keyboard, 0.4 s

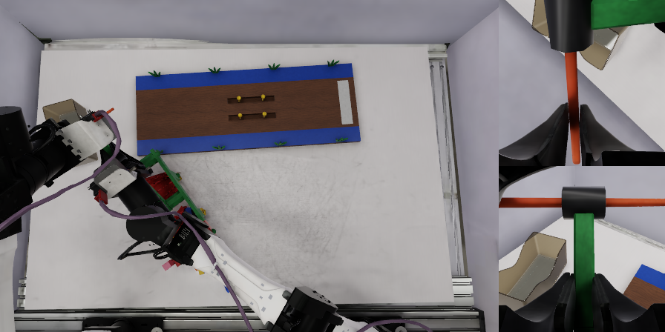R -275 617 114, -61 -9 79, 79 -2 61, 14. L -357 580 112, -8 85 52, 51 48 -71, 6. Camera 841, 1 99 13, 100 -1 0

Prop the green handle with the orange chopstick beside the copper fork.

R> x14 L> d9 w8 x6
